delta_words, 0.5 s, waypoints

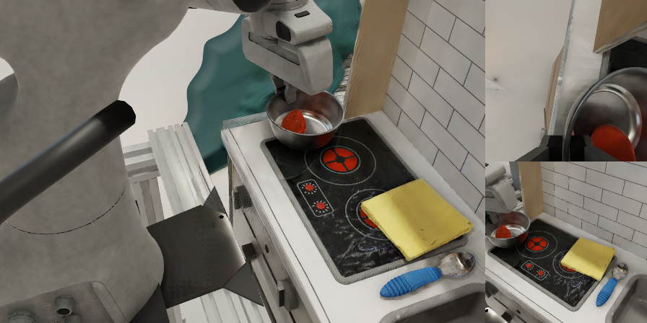R 69 471 641, 11 98 -17, 49 -21 -85, 5. Camera 521, 0 70 72, 100 0 0

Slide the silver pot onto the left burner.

R right 11 up 14 near 49 ccw 22 tipleft 1 close 5
